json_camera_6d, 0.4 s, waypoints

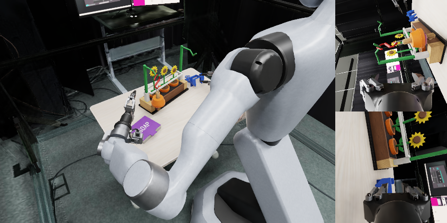R 208 -212 1322, -78 -13 61, -15 -91 -39, 37. L -153 -61 973, 14 -70 70, -16 69 71, 89. Camera 825, -1 -74 -67
{"right": {"position": [0.208, -0.212, 1.322], "rotation": [-0.606, 0.392, -0.692, -0.149, -0.910, -0.386], "gripper": 0.037}, "left": {"position": [-0.153, -0.061, 0.973], "rotation": [0.977, 0.212, 0.012, -0.158, 0.685, 0.711], "gripper": 0.089}}

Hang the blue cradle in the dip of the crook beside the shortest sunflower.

{"right": {"position": [0.234, -0.228, 1.342], "rotation": [-0.650, 0.462, -0.603, -0.149, -0.856, -0.495], "gripper": 0.037}, "left": {"position": [-0.153, -0.061, 0.973], "rotation": [0.977, 0.213, 0.013, -0.159, 0.685, 0.711], "gripper": 0.090}}
